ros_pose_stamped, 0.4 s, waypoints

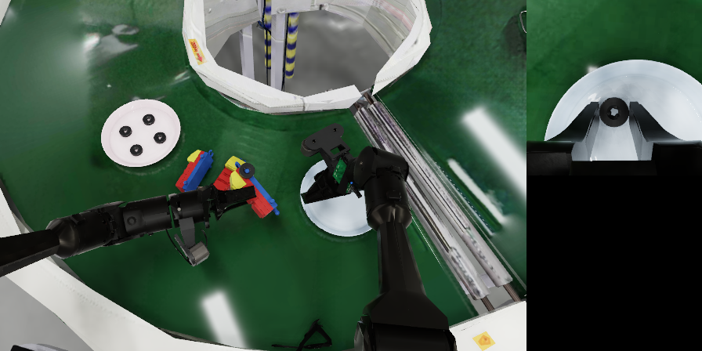R 509 -142 32, 26 30 -92, 73 -69 -1, 27. L 403 -18 130, 52 -84 -15, -8 -22 97, 31. Camera 168 -115 748, 41 13 -90, 27 -96 -1
right_pose: {position: {x: 0.5087, y: -0.1420, z: 0.0321}, orientation: {x: -0.900, y: -0.387, z: -0.181, w: 0.086}}
right_gripper: {position: 0.0268}
left_pose: {position: {x: 0.4025, y: -0.0183, z: 0.1304}, orientation: {x: 0.745, y: 0.136, z: 0.235, w: 0.609}}
left_gripper: {position: 0.0311}

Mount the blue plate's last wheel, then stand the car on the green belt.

right_pose: {position: {x: 0.4755, y: -0.1199, z: 0.1328}, orientation: {x: -0.871, y: -0.422, z: -0.227, w: 0.109}}
right_gripper: {position: 0.0000}
left_pose: {position: {x: 0.4025, y: -0.0183, z: 0.1301}, orientation: {x: 0.745, y: 0.137, z: 0.235, w: 0.609}}
left_gripper: {position: 0.0000}
